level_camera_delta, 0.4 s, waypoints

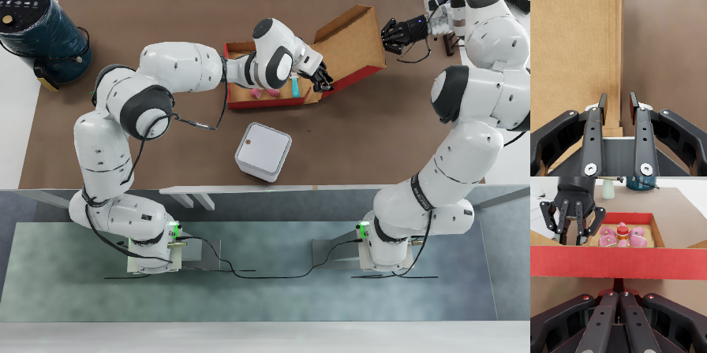R 360 960 734, -90 42 -9, -10 -1 99, 0. L 219 1016 618, 66 75 -4, 2 -6 -100, 31. Camera 1131, 0 96 27, 100 0 0

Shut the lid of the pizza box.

R499496503499503500500 L499500502500500500504
